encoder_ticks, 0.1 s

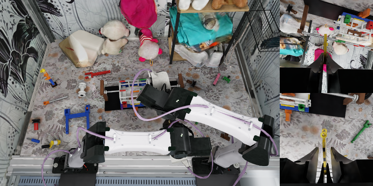R joints 63 83 81 -67 36 42, 199 -82 221, 66 0 -75, 20 -97 17, 24. L joints -89 120 113 -79 -39 76, 144 -99 189, 64 -1 -77, -22 96 -19, 5. Camera -157 -10 963, 49 3 -87, 1 -100 -3
2766,2988,2972,1281,2453,2524,24,1035,3418,3332,1152,1607,2911,5

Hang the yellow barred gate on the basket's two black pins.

2765,3001,2964,1286,2442,2513,0,1036,3417,3332,1151,1610,2912,0
